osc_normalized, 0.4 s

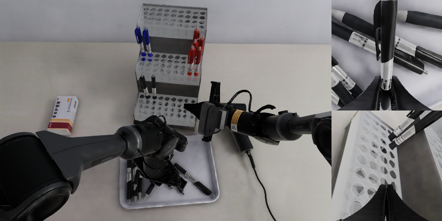R 422 -33 75, 45 81 -38, 75 -11 66, 0. L 223 52 31, -9 5 -100, -51 -86 0, 10. Camera 12 5 718, 52 4 -85, 4 -100 -2

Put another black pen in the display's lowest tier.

[0.004, 0.000, 0.004, 0.009, -0.014, -0.010, 1.00, 0.004, 0.000, 0.085, 0.000, 0.000, 0.000, 1.00]
